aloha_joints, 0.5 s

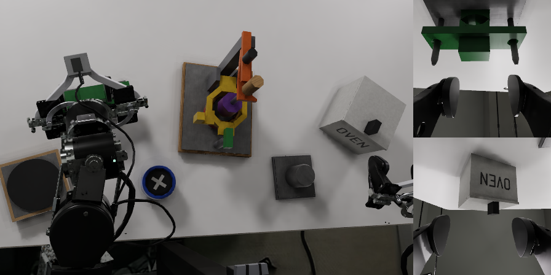R joints -45 33 18 121 37 -6 -27, 203 -307 142, 81 -13 -57, 15 99 -2, 84. L joints 0 -23 3 109 -18 18 61, 330 247 117, 68 17 -71, -24 97 1, 61. Camera 145 200 707, 17 -25 -95, -2 -97 25
[-0.007, -0.400, 0.052, 1.897, -0.306, 0.321, 1.063, 0.72, -0.784, 0.573, 0.308, 2.119, 0.642, -0.111, -0.474, 1.00]

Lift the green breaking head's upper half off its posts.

[-0.007, -0.367, 0.072, 1.830, -0.301, 0.314, 1.002, 0.71, -0.780, 0.571, 0.307, 2.117, 0.642, -0.111, -0.473, 1.00]
